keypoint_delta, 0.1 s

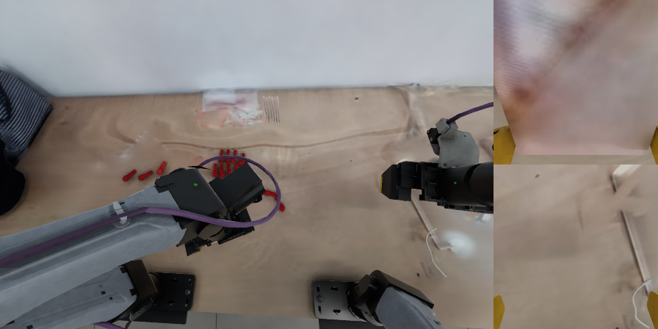R 314 403 137, 5 96 29, 99 0 -15, 92. L -72 510 74, 1 100 -1, 94 -1 35, 87. Camera 555, -2 90 43, 100 2 0

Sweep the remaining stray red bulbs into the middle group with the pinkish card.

R500500500495500501504500499 L470488526487500489514500512
